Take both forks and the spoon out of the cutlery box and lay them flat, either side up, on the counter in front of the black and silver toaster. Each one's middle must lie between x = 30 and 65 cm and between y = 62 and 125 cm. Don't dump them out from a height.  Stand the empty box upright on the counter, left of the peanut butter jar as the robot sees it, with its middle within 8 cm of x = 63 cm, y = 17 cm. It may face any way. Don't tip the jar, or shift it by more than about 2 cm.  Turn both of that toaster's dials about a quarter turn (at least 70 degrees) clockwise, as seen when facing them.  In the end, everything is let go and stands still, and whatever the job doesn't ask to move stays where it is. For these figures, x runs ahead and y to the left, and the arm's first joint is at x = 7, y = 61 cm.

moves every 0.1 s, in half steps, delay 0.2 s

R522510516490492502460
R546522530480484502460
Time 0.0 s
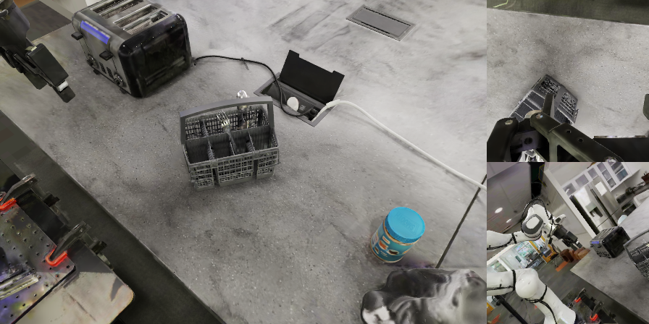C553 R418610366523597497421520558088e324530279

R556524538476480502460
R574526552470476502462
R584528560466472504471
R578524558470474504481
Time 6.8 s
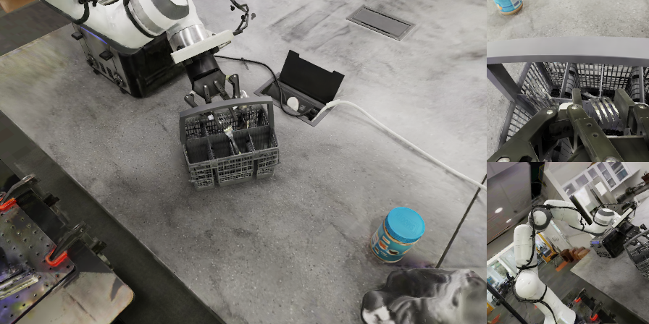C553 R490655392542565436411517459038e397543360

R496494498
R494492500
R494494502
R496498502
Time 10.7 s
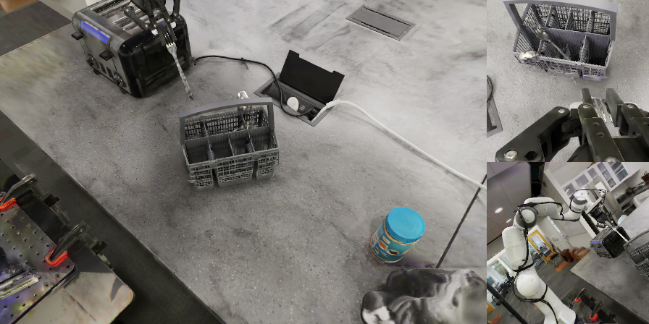C553 R456622426535582454411513456021e380530355

R428540496540480536490
R426544490542480536490
R422550484542480536490
R420554480542480534490
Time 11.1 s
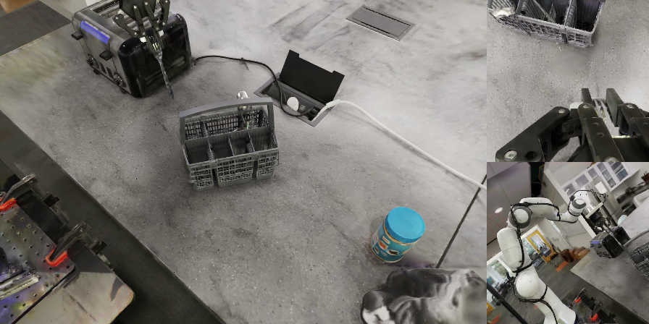C553 R445630428522594472413506450021e378525348

R438536480532484524490
R440536480532486522490
R438540484534484524490
R448532488530486520490
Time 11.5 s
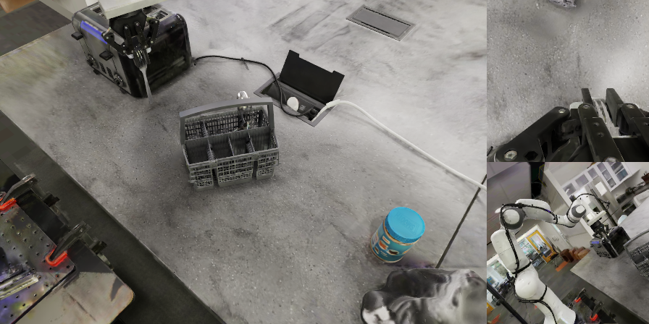C553 R436639427508599489416501445021e375522341

R448538484532486522490
R446542486536484524490
R456532488530486518490
R460540486532486518490
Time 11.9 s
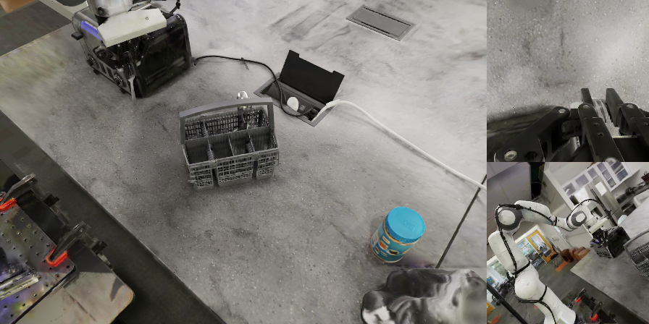C553 R426647426494600503420497440021e374521338

R458546490536486520490
R468536494530488516490
R474548492526490512490
R476560498526490512490
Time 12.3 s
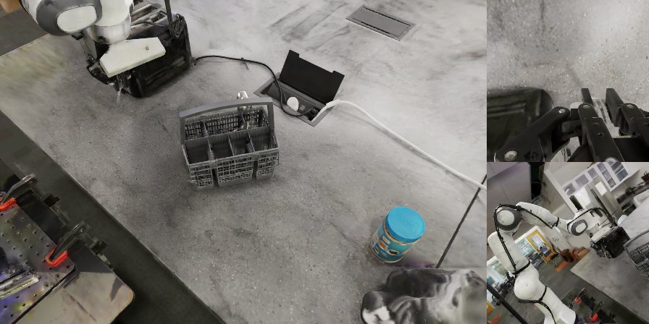C553 R418655424481597517424496436021e375521338

R476562502524492510490
R482576502518494506490
R484586502514494504490
R482596502510494502490
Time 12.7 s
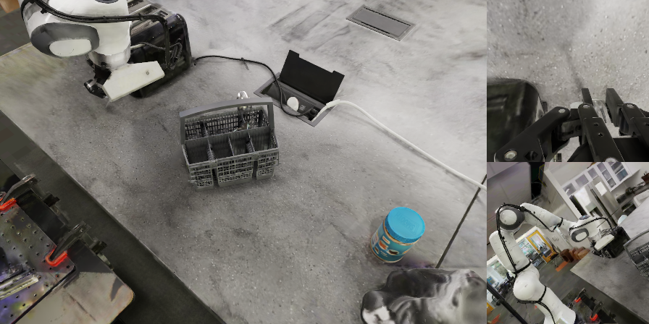C553 R414663423474593526426497433021e378523340

R486586500508494500490
R492580500506496498490
R500568502506496498490
R504558506506498498490
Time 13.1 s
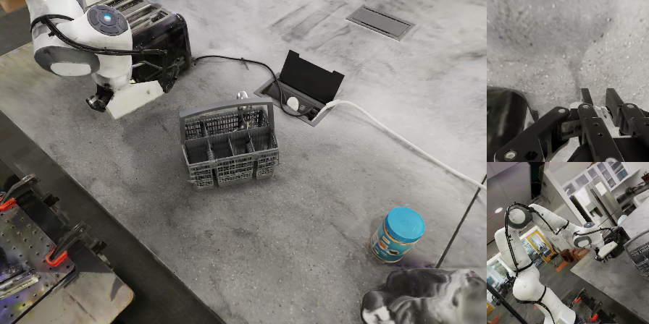C553 R410675423471591528427497432021e384526345

R508550510508498498490
R512542512508498498490
R514534512508498496490
R514530512506498496490
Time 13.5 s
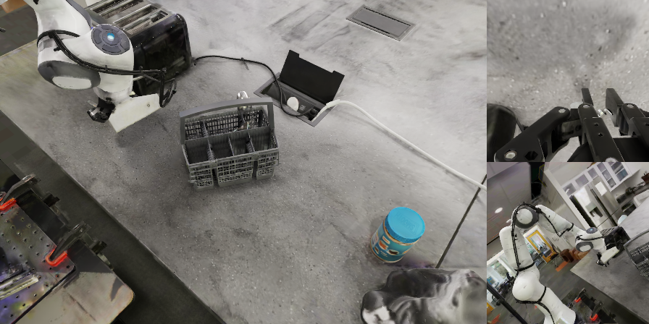C553 R408681422469591528428497431021e388530348

R514526512506500496490
R514526512506500496490
R514526510506500496490
R516522510506500496490
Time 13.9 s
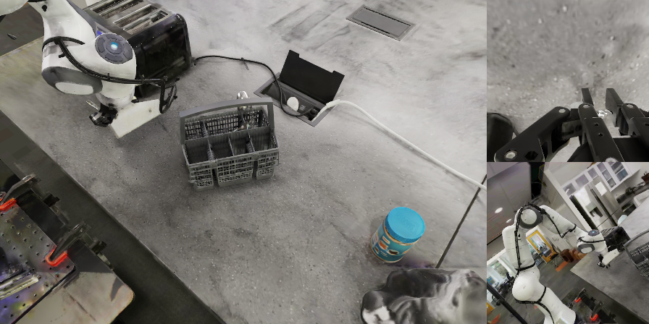C553 R408685423468590529428497431021e392532350

R516516508504500496490
R516510508504500494490
R516508508504500494490
R516506508504498494490
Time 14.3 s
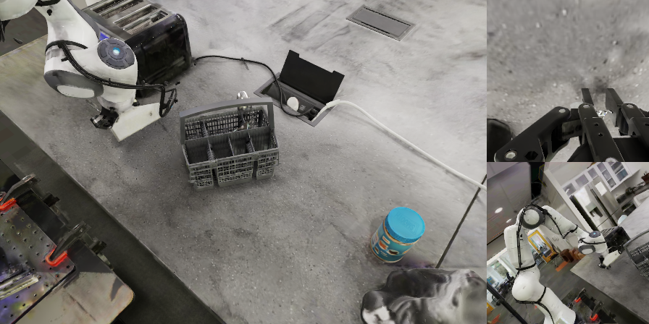C553 R408687423468590529428497431021e393534350

R518506508504498494490
R516506506504500496490
R512504506
R508502502
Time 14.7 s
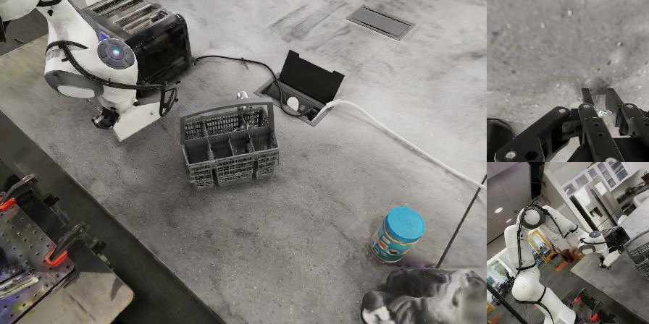C553 R409688423469590530428499430021e394534351

R504500502
hold
hold
hold
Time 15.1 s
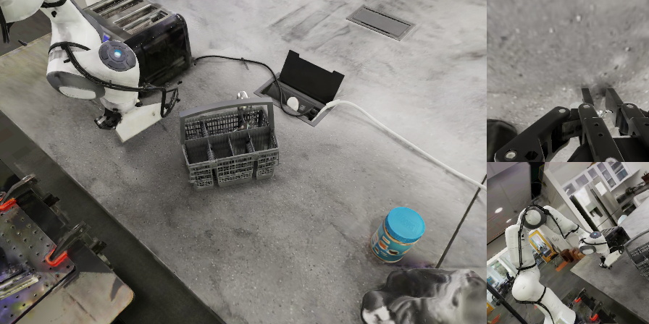C553 R410689424470590531428500431021e394535351

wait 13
R500496498500500500540
R500496498500500500540
R500494496500500500540
R500490496500500500539
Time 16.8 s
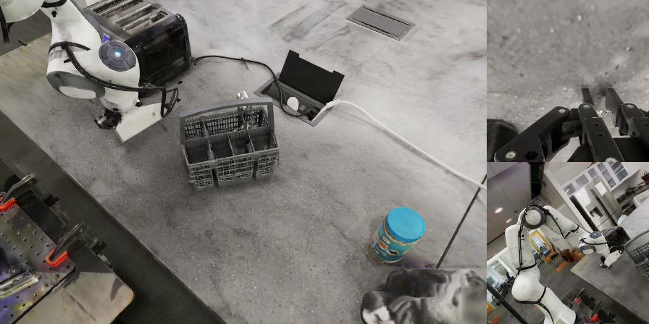C553 R410688424470590531428500431025e394535351

R504480492500500500530
R506470488500500500521
R520430484498500500512
R532394480496500498500
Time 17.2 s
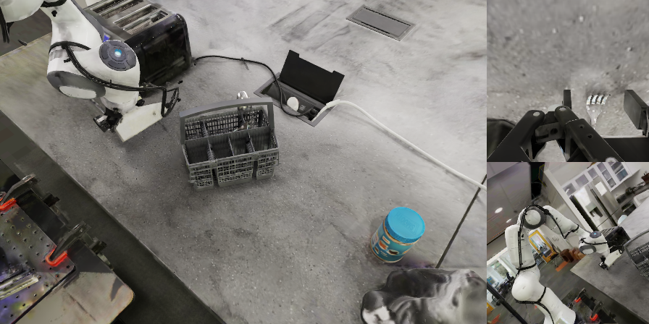C553 R411687424471590532428501431065e393534350

R562374474488502494500
R582370470482506492500
R600384465476510490500
R610398471474510488500
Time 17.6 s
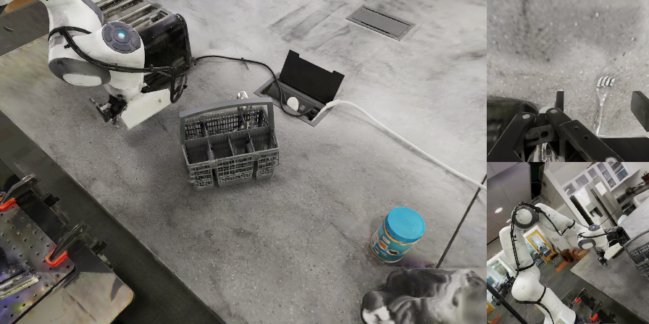C553 R418675424472591531428502431069e389529345

R604422479476510490500
R594440485478508492500
R586454490480508494500
R562472492484506496500
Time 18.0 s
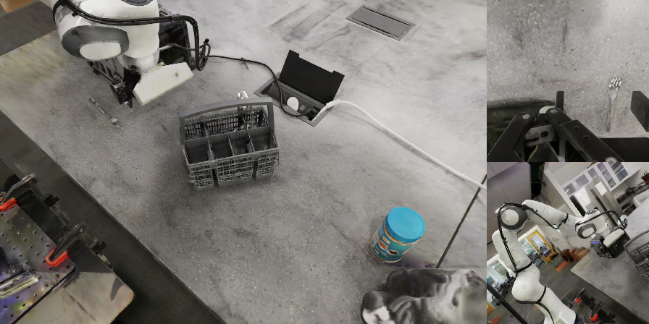C553 R434659420479595524425501434069e383524339

R564474494484506494500
R570476492482506494500
R582470492480508494500
R568480494482506496500
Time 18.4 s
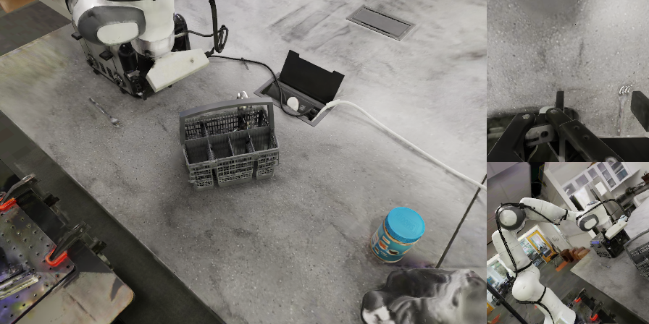C553 R446652419484597520423500436069e384524339

R574482494482506494500
R580486494480508494500
R592482493478508492500
R574488496482508494500
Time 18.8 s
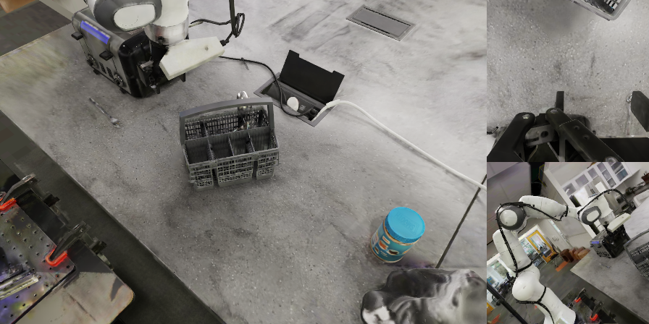C553 R456647418487598515422499438069e386525339

R580492494482508492500
R586494492480508492500
R598492489478508492500
R580496494480506494500
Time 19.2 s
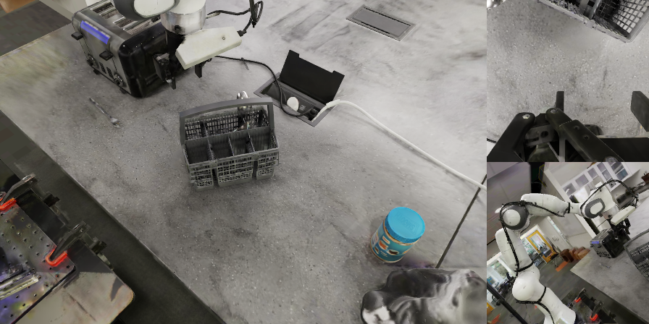C553 R465644417490599511420499440069e389527341

R586504494482506494500
R592508493484506494500
R598510491484506494500
R584512492486506496500
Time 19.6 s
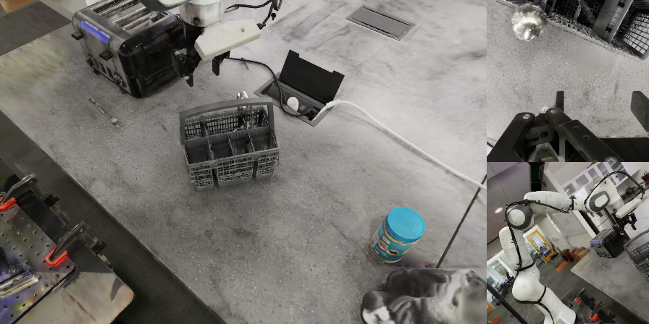C553 R477641416493600507419498441069e394531344

R578518492486506496500
R570520492486504496500
R564522490486504496500
R558520490486504496500
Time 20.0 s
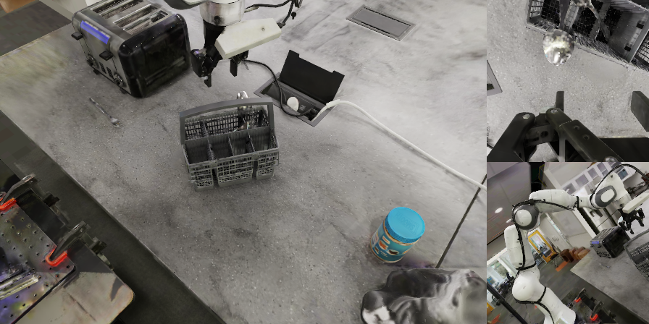C553 R487642416495600505418498443069e399536346

R550518490488504496500
R544516490488504496500
R538514490488504496500
R536514490488504496500
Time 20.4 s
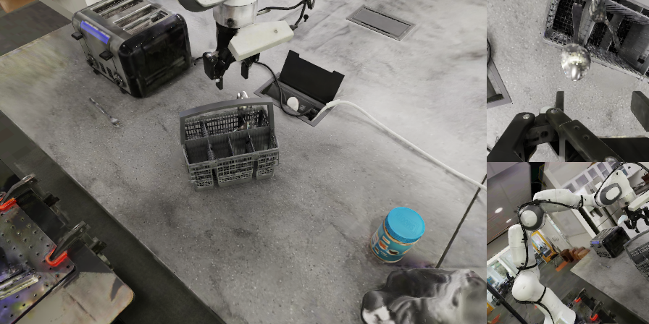C553 R493644416495600503418498443069e403539348

R534514488488502496500
R534514488488504496500
R528512488488504498500
R524510488490502498500
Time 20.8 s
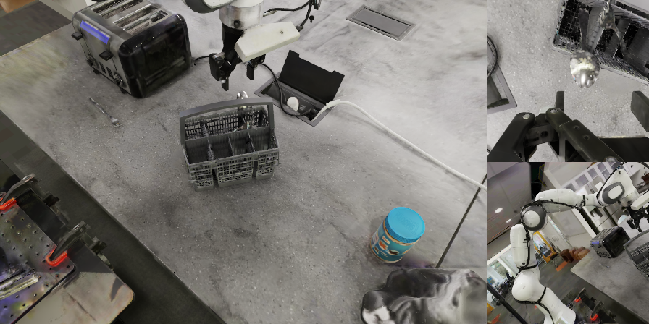C553 R496645416496600503418498443069e404541349

R520510488490502498500
R516508488490502498500
R514508488490502498500
R512508490490502498500
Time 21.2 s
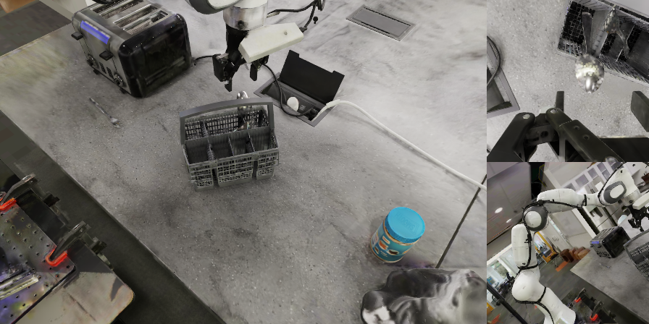C553 R498645415496600502417498444069e406543349

R512508492492502498500
R508506496494502498500
R504504498
hold
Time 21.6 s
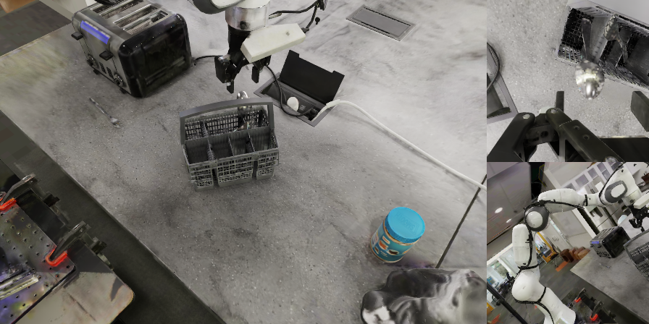C553 R499646414496600499417497444069e406544350

hold
R498496502
R498498500
hold
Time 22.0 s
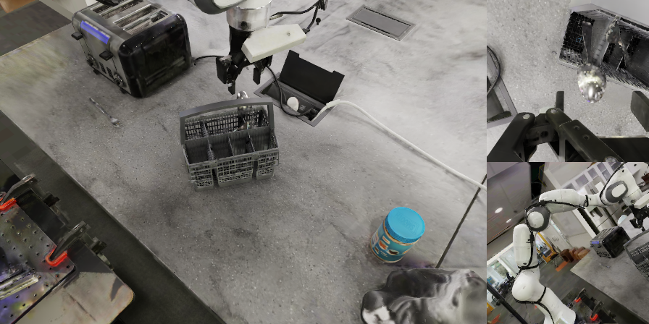C553 R500646414497600498417496444069e407545350

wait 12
R498518498
R498538496500502500500
R500536498
R504544500
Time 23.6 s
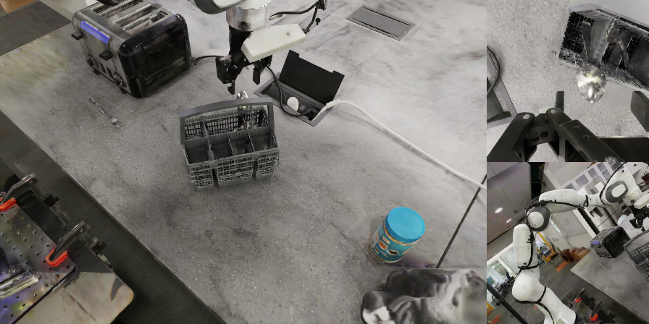C553 R499647414496600498417496444069e407545351

R510544504
R512544504502504496500
R512534504502504496500
R514530504504502496500
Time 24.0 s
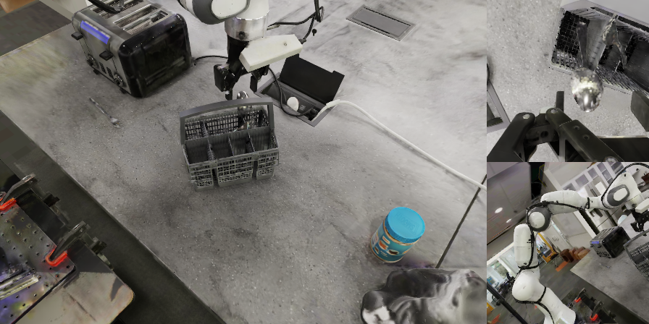C553 R498652413495600497417494445069e407546351

R514526506504502494500
R514526506504502496500
R512526504
R512528504
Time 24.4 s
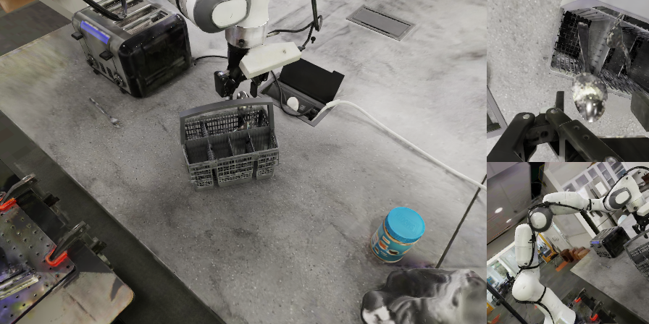C553 R498656413495600497417494445069e408547352

R514528504504502496500
R514522506504502496500
R514516506504502496500
R514510506504502496500
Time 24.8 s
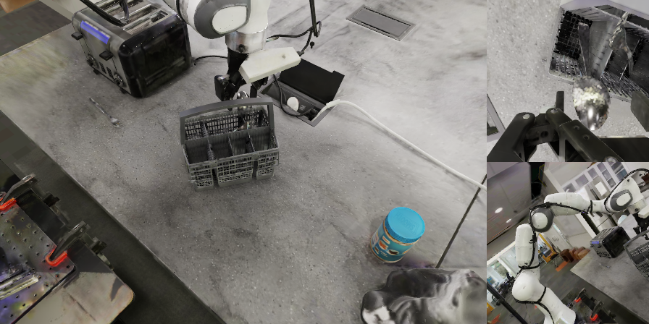C553 R498659412495600496417494445069e409548352

R512508506504502496500
R512508506504502496500
R510508504
R506506504
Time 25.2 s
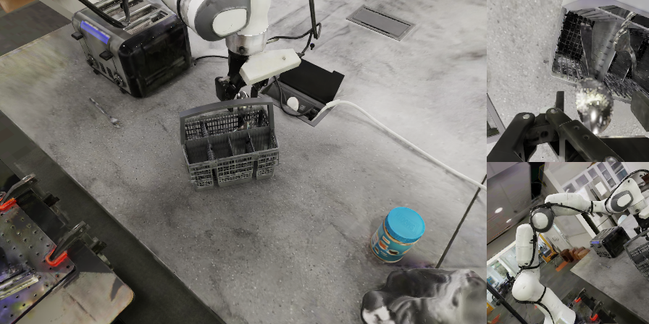C553 R499660413496600497416495445069e409548352

R502504502
hold
hold
R498498504
